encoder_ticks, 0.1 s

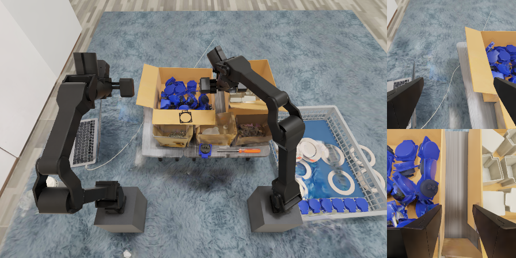R joints 30 116 109 -58 14 26, 441 -103 157, 48 0 -88, 2 -100 1, 37. L joints -1 69 74 -44 0 1, 350 306 277, 77 -1 -64, -2 -100 -1, 86. Camera -197 15 822, 55 0 -84, 0 -100 0
2391,3370,3288,1390,2208,2339,37,2041,2837,2889,1542,2051,2055,86

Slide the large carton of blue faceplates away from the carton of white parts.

2399,3384,3283,1405,2210,2349,37,2041,2837,2889,1542,2051,2055,86
